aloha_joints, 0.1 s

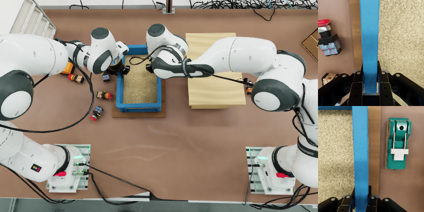R joints 39 49 18 -76 -16 122 59, 459 52 78, 0 0 -100, -1 -100 0, 22. L joints -26 14 -2 -133 -2 148 -29, 452 270 72, -2 0 -100, 1 -100 0, 22. Camera -44 33 1036, 31 2 -95, 0 -100 -2
[-0.456, 0.253, -0.043, -2.328, -0.030, 2.582, -0.512, 0.24, 0.676, 0.847, 0.310, -1.320, -0.283, 2.122, 1.037, 0.24]

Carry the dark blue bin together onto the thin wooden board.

[-0.461, 0.262, -0.039, -2.344, -0.016, 2.623, -0.515, 0.69, 0.678, 0.865, 0.308, -1.320, -0.289, 2.139, 1.032, 0.70]
